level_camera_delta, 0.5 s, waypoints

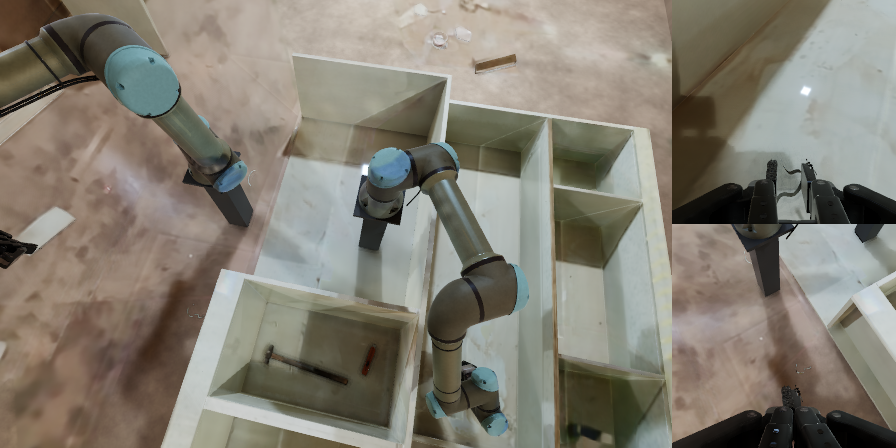R -708 796 263, 17 97 20, 75 0 -67, 0. L 440 1493 43, -14 78 61, 97 -1 24, 22. Camera 1586, 0 93 38, 100 0 0

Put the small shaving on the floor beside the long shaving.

R500500500500500500501 L529334617496488503488
